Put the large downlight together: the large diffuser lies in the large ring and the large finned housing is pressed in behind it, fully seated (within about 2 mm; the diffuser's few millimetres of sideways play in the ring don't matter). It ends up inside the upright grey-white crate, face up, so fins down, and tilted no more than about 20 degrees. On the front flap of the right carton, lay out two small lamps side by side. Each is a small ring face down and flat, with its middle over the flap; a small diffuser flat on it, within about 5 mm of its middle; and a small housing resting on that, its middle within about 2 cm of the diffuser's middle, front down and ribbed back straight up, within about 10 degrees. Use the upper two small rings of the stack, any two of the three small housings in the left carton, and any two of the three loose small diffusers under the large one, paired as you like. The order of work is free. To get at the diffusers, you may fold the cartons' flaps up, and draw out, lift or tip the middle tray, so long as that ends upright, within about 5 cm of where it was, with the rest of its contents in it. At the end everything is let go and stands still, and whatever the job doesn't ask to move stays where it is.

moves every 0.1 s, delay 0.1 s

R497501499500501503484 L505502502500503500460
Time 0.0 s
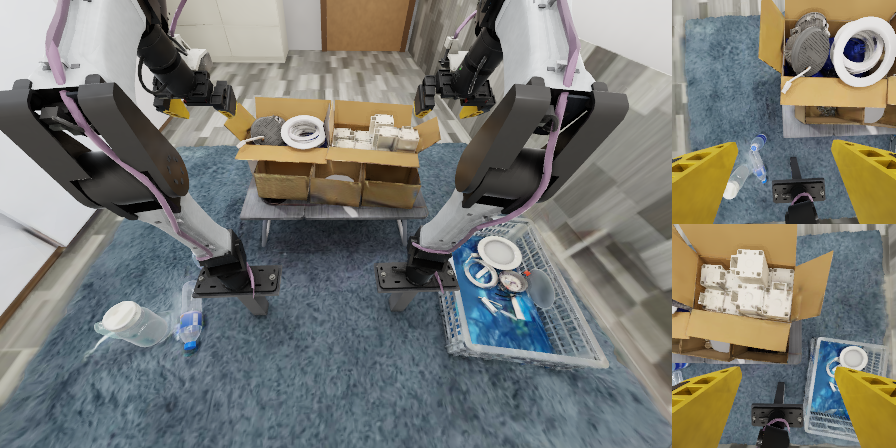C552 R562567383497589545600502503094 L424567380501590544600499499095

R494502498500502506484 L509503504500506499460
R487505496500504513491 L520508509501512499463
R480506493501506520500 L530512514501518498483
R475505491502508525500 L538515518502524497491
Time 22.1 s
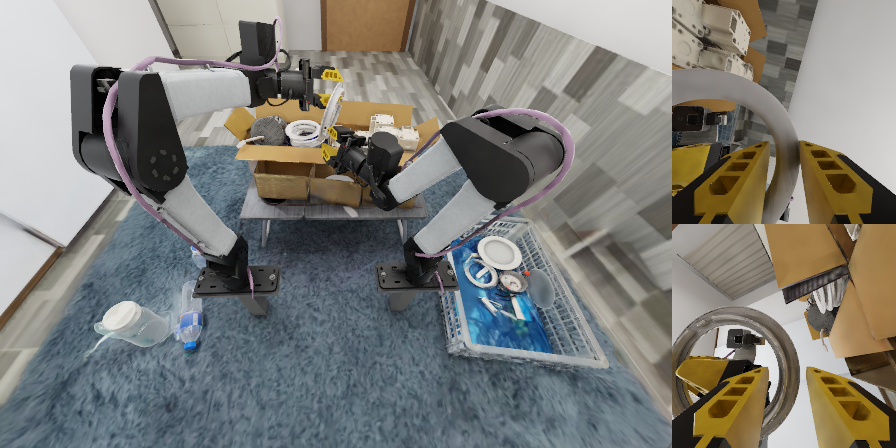C552 R491584389432488573467593484035 L503557396596514524507404528028

R500504500498500500488
R500504500498500500488
R500505501498500500488
R500506500498500499490
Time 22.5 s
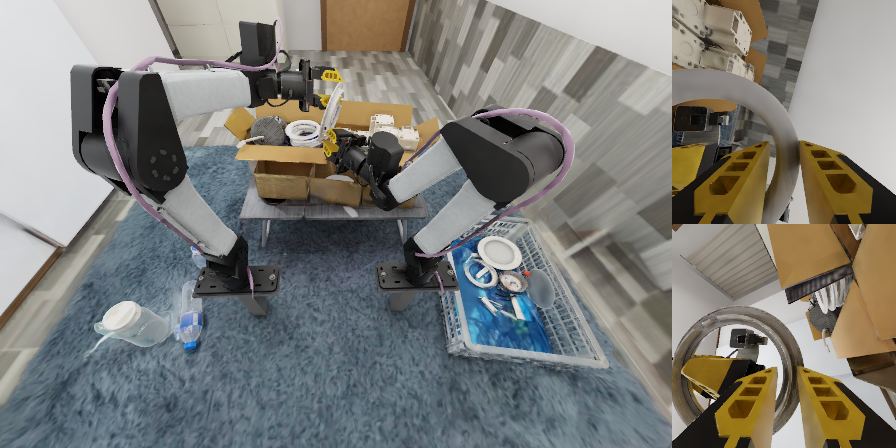C552 R492583389433487573465593485017 L503558396596514524507404528028

R500508500497500499492 L501498499
R500508500497500499495 L501498499
R500508500498500498495 L500498500
R499508500498500498504 L500498499
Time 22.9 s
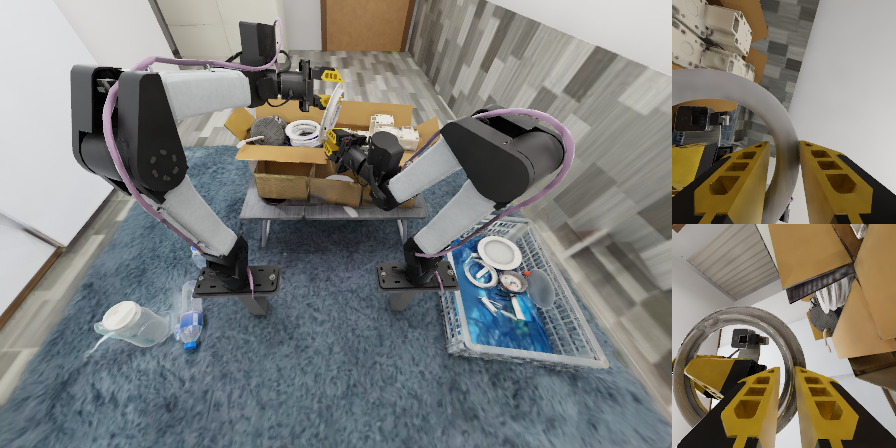C552 R492583389433487573465592485014 L503558396596515524507404528028

R499508500 L501498499
R499508500 L500498499
R500508500 L501498499
R500508500 L501498499
R500508500 L500498499
R500508500 L501498499
R499508500 L501498499
R500507500 L500498500
R500507500 L500498499
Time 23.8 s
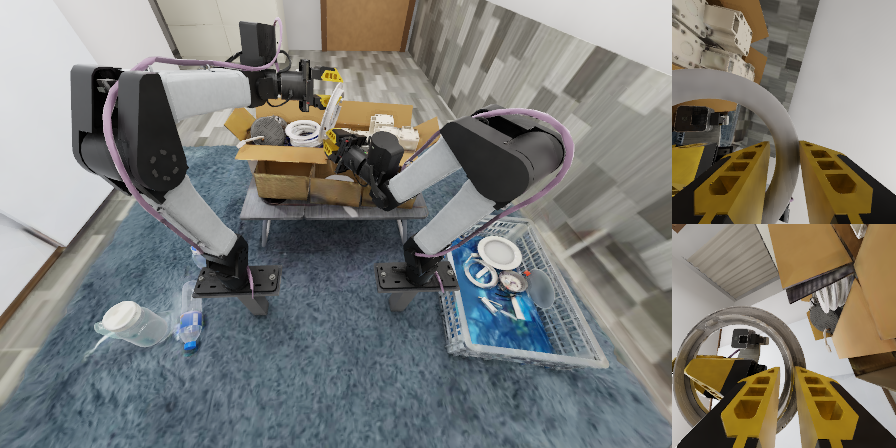C552 R492583389433487573465592485014 L503558396596515524507404528028

R500507500 L501498499
R500507500 L501498499
R499507500 L501498499
R500507500 L500498499
R500507500 L500498499
R500507500 L500498500
R500507500 L500498500
R499507500 L500498499
R500507500 L501498499
R500507500 L501498500
R499507500 L500498499
R499507500 L500498499
R500507500 L501498499
R500507500 L500498500
R500507500 L500498500
R499507500 L500498500
R500507500 L500498499
R500507500 L501498499
R499507500 L500498500
R499507500 L500498500501501500523
R500507500 L500498500501501500523
R500505500 L500498500501501500515
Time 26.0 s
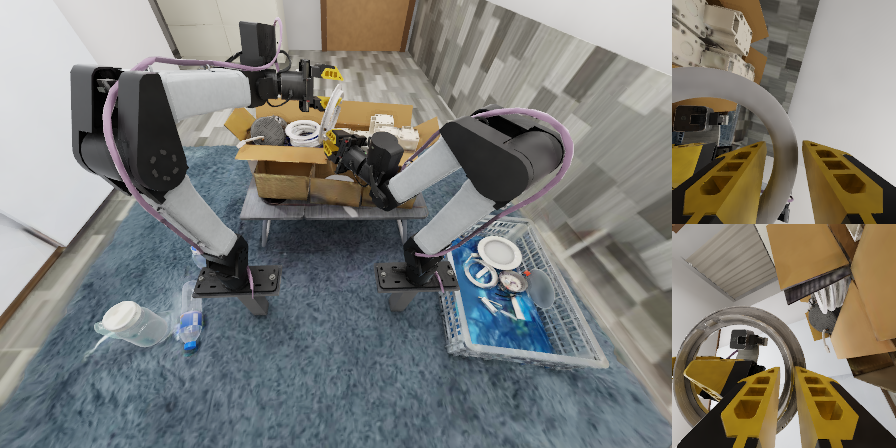C552 R491584390433488574466593484014 L503558396596515524507404528043

L501498499
L501498499
L501498499
L495497498
L490496497
L480495494
L471494490
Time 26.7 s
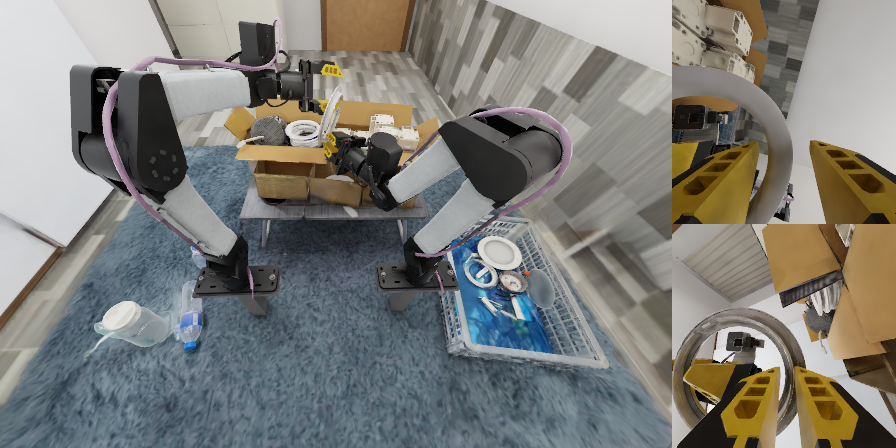C552 R491585390433490574467593483014 L502557395596515524508404528050

R501498498500499499500 L471495490
R501498497500498496504 L476497491
R501498495500497489504 L484502494501503502500
R501498493501496483500 L488505498503504504500
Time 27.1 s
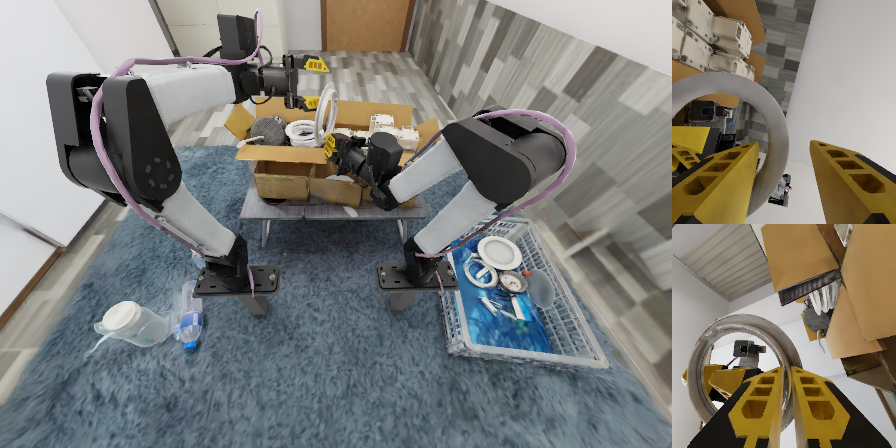C552 R491586389432493573470594482006 L494555393596514524507404526051

R502493492503495479504 L484508504507504509500
R501490493504494477500 L479509509511505513500
R500492494504493476500 L474514513513507517500
R501496493503493474500 L473522512512508520500
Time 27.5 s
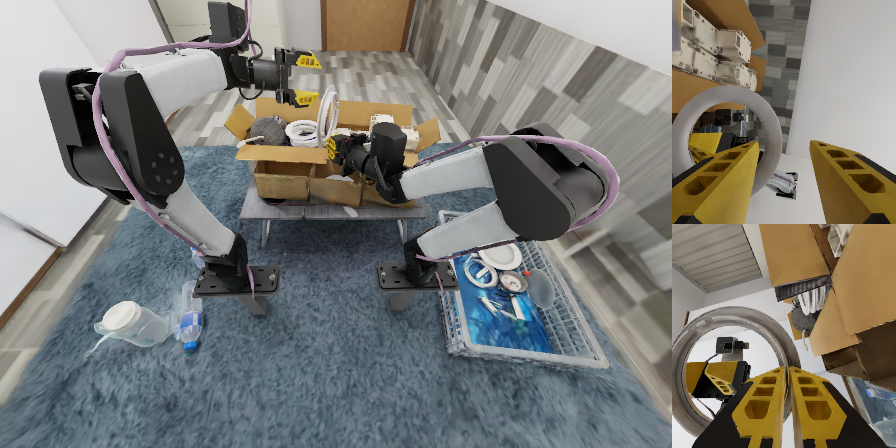C552 R492586386429506570490598481004 L489552395596518523515402514051

R502499492502493473500 L473527508511509521500
R502497491502493473500 L472529504511509521500
R503495491503493474500 L471528503511509521500
R503494491503493474500 L470527504512508522500
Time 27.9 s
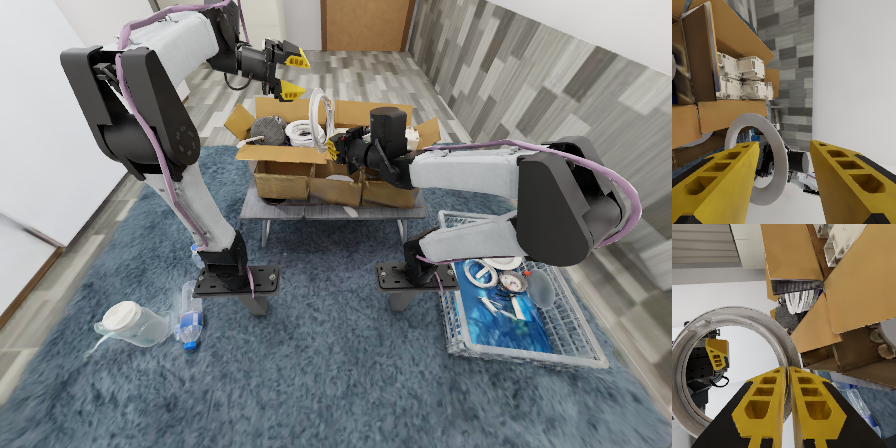C552 R493587384429526566518597482004 L481554400592532521534406495051

R500494494503494474500 L470527505512508522500
R496493496504494475500 L470526505512508523500
R491493501505494475500 L470525506512508522500
R489496507504495474500 L469525507513508522500
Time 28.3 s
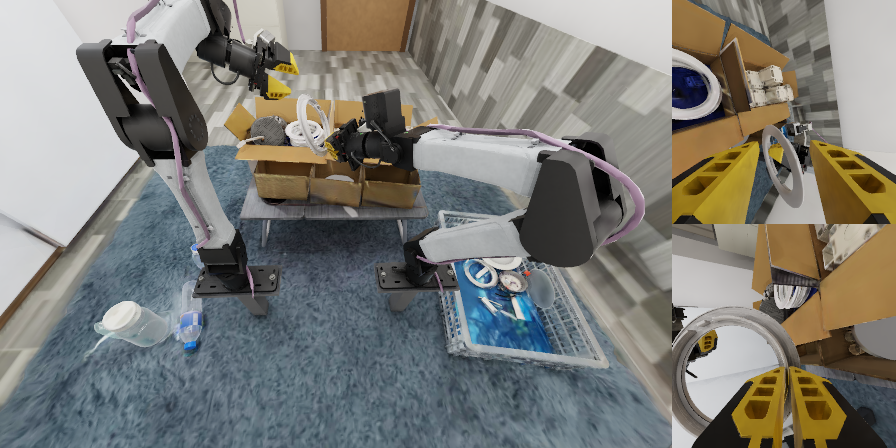C552 R492587382432543560543589485004 L473557404586546523550417475051

R489496510504496473500 L469524507513507521500
R489493511505497474500 L469524508514507520500
R490492511506497474500 L469522510514507520500
R490492511506497475500 L469522512514507521500
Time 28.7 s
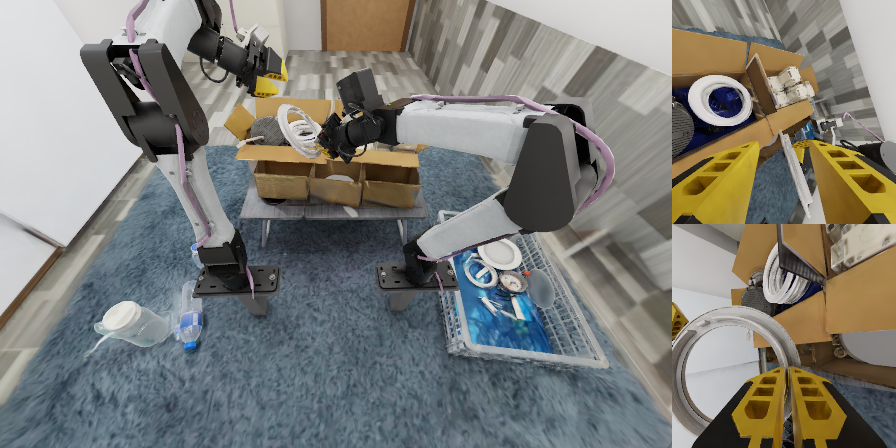C552 R487588383442560555566574489004 L465560406578557527562435457051

R490493512506497474500 L468522514513507522500
R491493512506497474500 L467522514512507523500
R491492512506497474500 L465522514511507523500
R492492512505497474500 L464523514510507524500
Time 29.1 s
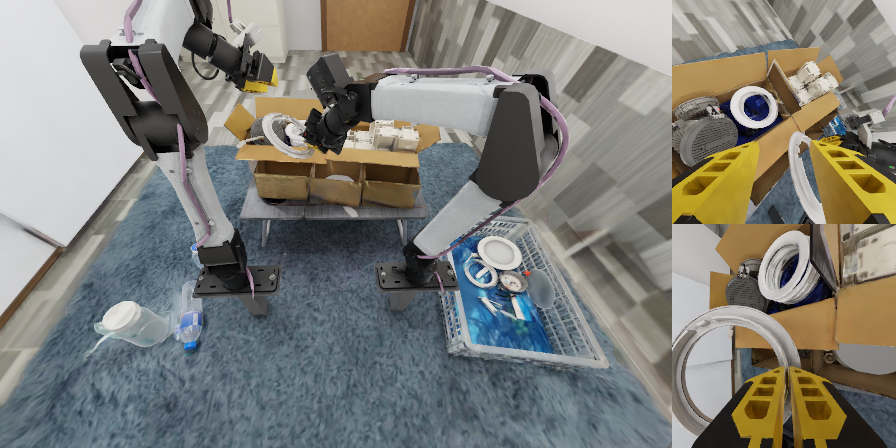C552 R481589386456573553584554496004 L457562410568565534570458442051

R492493512505497474500 L465523513509506523500
R493493511505497474500 L466522512508506522500
R494495510505497473500 L470520511507505518500
R494494510505497473500 L474518511507505516500
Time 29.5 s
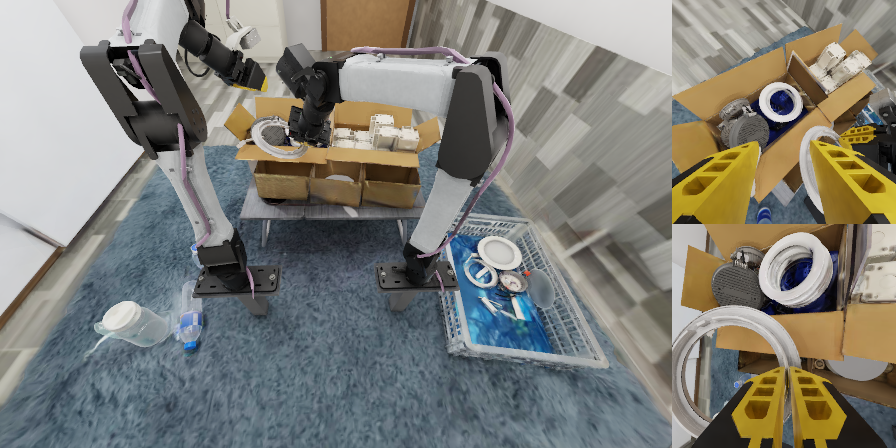C552 R476589389472581552595531503004 L448565414556573540572481433051

R495498512505498475500 L478517510505503512500
R496502513505499477500 L482517508503503510500
R499511515504500483500 L485516504501501507500
R500515516504501489500 L487513503500501506500
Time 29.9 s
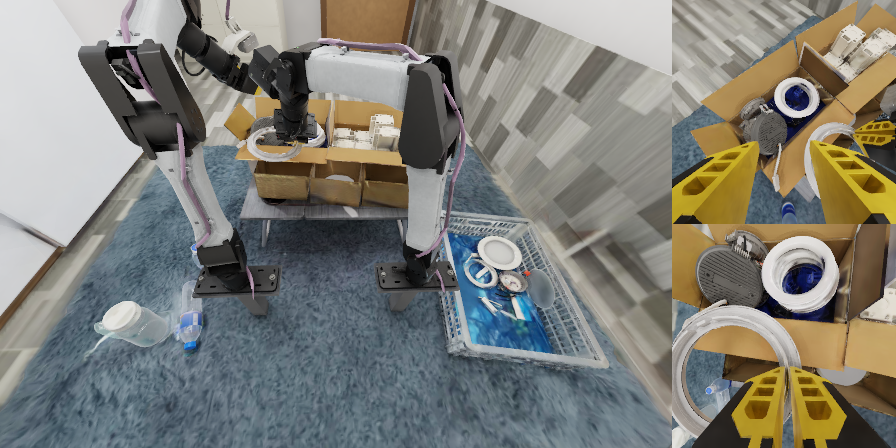C552 R471591392488585552599509508004 L443567417549575544570496429051

R501512514504502494500 L490512501498500504500
R500509514505502497500 L491509499498500503500
R498509514505502499500 L492508499497499502500
R498510513504502500500 L493508499497499501500
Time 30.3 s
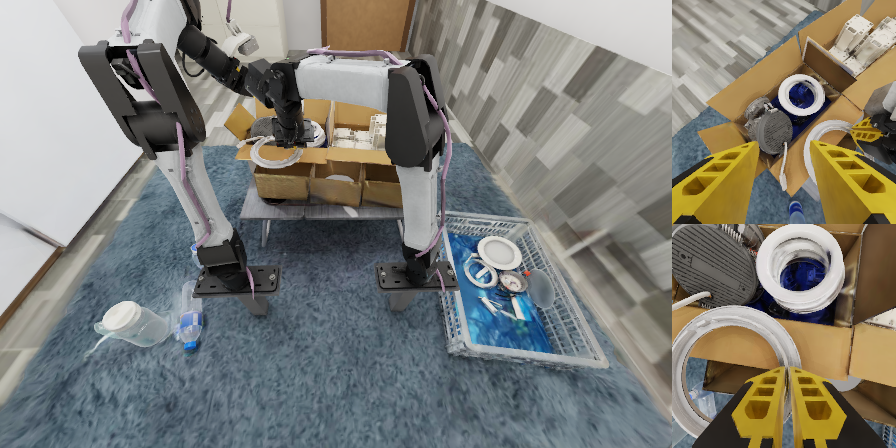C552 R471596394494585552599501510004 L442568417547576545569499428051

R498510512504503500500 L493508498497498501500
R499508512504503501500 L494508498497498501500
R499507512504503501500 L494508498496498501500
R500506511504503501500 L494508497496498501500
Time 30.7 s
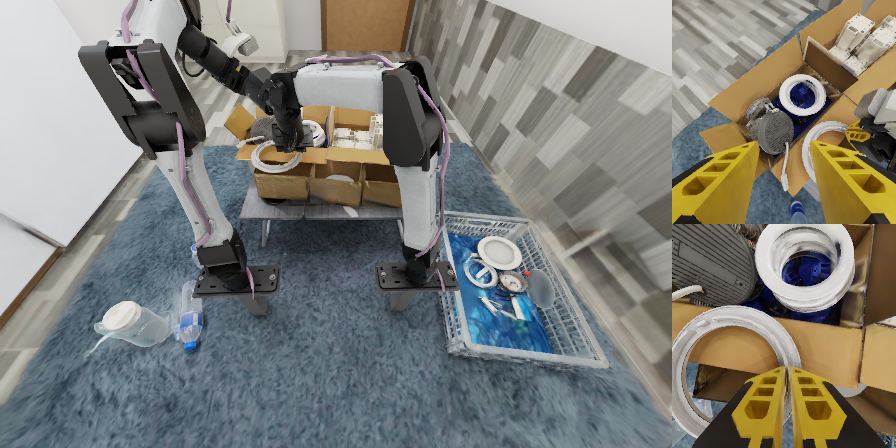C552 R470600394494585552599500511004 L442568418547576545569500428051

R500505510504503501500 L494508497496498500500
R501505509504503501500 L494508497496498500500
R501503509504503501500 L494508497496498500500
R501500509504503501523 L494508497496498500500
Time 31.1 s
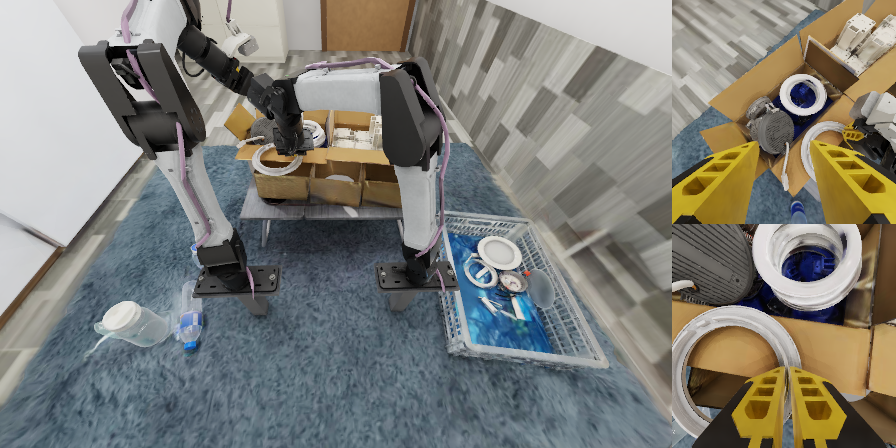C552 R470603395494585552599500511004 L442568418547576545569500428051

R500497510504503501523 L495508497496499500500
R501496509504504501514 L495508497496499500500
R502497508503504500500 L495508497496499500500
R502497508503504500500 L497508497496499500500
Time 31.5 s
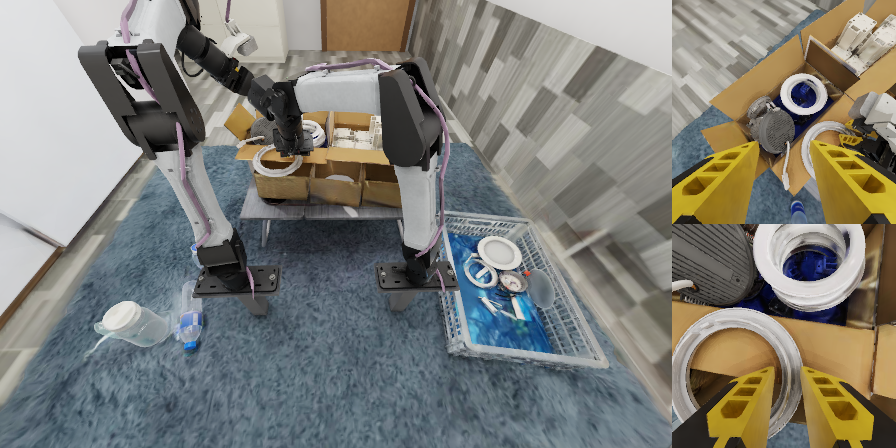C552 R470603395493585553599501511026 L441568418547576546570500428051

R502497508503503500500 L497508497496499500500
R502497508503503500500 L497508497496499500500
R502497508503504500500 L497508497496499500500
R502497508503504500500 L497508497496499500500
R502497508503504500500 L497508497496499500500
R502497508503503500500 L498506498497499500500
R502497508503503500500 L499505499
R502497508503503500500 L500504500
